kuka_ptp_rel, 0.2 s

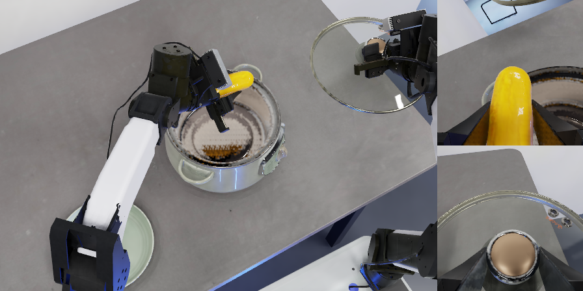R joints -32 68 63 -32 -19 -12, 332 -445 251, 78 -13 -61, -18 -98 -2, 46. L joints -43 132 123 -27 27 47, 415 -179 204, 21 -82 -53, -92 1 -39, 37. Camera -77 96 995, 42 -21 -88, -45 -89 0

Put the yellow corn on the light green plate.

R: GRIP(0.0)
L: PTP_REL {A1 0.01, A2 0.17, A3 0.30, A4 -0.21, A5 0.10, A6 0.04}
L: GRIP(0.0)
